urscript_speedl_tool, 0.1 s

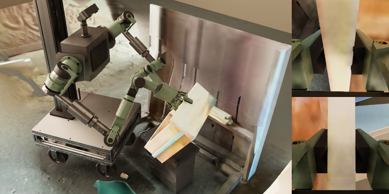R 235 992 1392, 87 50 6, 49 -83 -26, 21. L 215 1192 1593, 60 74 -30, -46 1 -89, 20. Camera 1714, 0 56 83, 100 0 0

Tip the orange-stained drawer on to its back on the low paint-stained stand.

speedl(in_tool([0.110, -0.064, -0.100, -0.52, 0.06, -0.35]), a=5) # right
rq_move(255) # right
speedl(in_tool([-0.056, -0.043, -0.002, 0.09, 0.62, -0.07]), a=5) # left
rq_move(255) # left
